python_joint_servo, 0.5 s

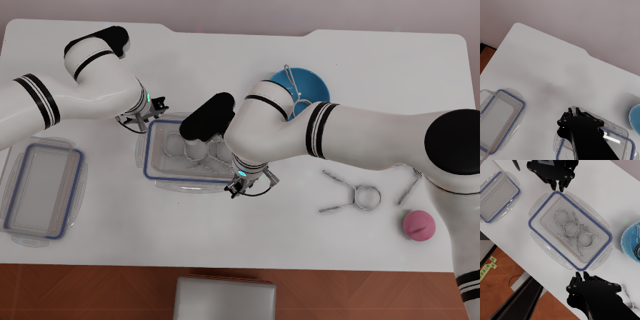R joints 82 103 16 58 97 -60 -160, 302 -37 98, -7 1 -100, 68 -73 -6, 13. L joints -68 -96 -30 -53 -72 59 107, 443 160 100, 20 2 -98, 38 -92 6, 15. Camera 160 -8 846, 25 -2 -97, 2 -100 3
right.servo_j([1.439, 1.799, 0.286, 1.010, 1.689, -1.047, -2.801])
right.gripper.move(0.013)
left.servo_j([-1.192, -1.681, -0.516, -0.917, -1.259, 1.028, 1.869])
left.gripper.move(0.015)

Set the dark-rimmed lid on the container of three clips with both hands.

right.servo_j([1.416, 1.880, 0.318, 0.775, 1.728, -1.066, -2.978])
left.servo_j([-1.254, -1.828, -0.572, -0.586, -1.335, 0.986, 2.066])
left.gripper.move(0.014)
